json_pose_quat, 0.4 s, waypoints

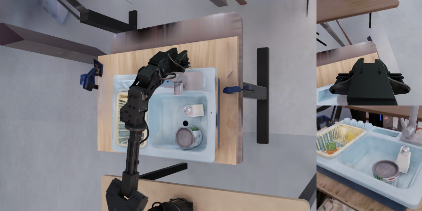R 472 -159 222, 60 -19 -78, -29 -96 1, 22. Camera 326 -515 820, 4 58 -82, -3 -82 -58
{"arm": {"position": [0.472, -0.159, 0.222], "rotation": [0.052, 0.934, -0.138, 0.326], "gripper": 0.022}}

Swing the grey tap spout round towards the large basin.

{"arm": {"position": [0.446, -0.159, 0.230], "rotation": [0.048, 0.929, -0.132, 0.342]}}
